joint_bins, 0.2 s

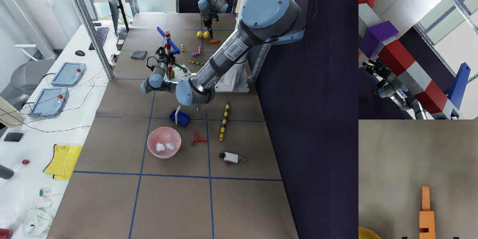R joints 24 -123 123 -59 125 240, 126 -544 85, -35 -5 -93, -14 99 0, 59. L joints -44 -143 -44 -238 -124 -181, 482 37 312, -19 -98 6, 78 -11 61, 57. Camera 360 1117 1016, 3 -58 -82, -100 -4 -2

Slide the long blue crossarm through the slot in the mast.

128 128 128 128 128 128 174 130 134 119 140 133 105 166
